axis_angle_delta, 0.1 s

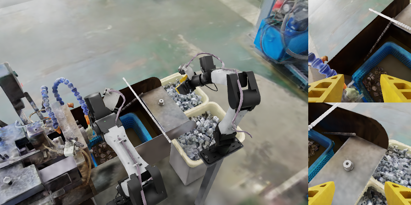R 356 -228 140, 63 50 -60, 56 -82 -9, 60. L 301 182 268, 74 -32 -59, -59 -73 -35, 43. Camera -367 354 1105, 55 -33 -77, -51 -86 1

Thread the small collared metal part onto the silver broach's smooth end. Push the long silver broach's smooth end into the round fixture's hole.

right position: 0.2 1.5 -2.5; rotation: 0.38 -0.51 0.77 10.2; gripper: 5.9
left position: 0.4 -3.0 -1.1; rotation: 0.22 -0.48 -0.85 14.8; gripper: 4.3
